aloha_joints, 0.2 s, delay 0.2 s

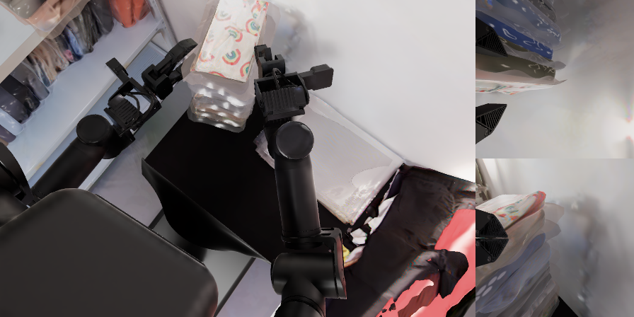R joints -35 -4 46 -79 -114 4 -41, 566 160 343, 54 62 -57, -39 -42 -82, 0. L joints 24 12 11 -107 104 11 -6, 463 306 334, 99 -10 -7, 7 -1 100, 60. Camera 194 -49 1044, 14 11 -98, 60 -80 0
[0.413, 0.211, 0.184, -1.875, 1.810, 0.193, -0.111, 0.58, -0.615, -0.068, 0.804, -1.374, -1.995, 0.064, -0.711, 0.00]

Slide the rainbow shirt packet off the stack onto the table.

[0.424, 0.267, 0.133, -1.879, 1.844, 0.128, -0.123, 0.58, -0.636, -0.042, 0.903, -1.379, -1.996, -0.026, -0.709, 0.00]
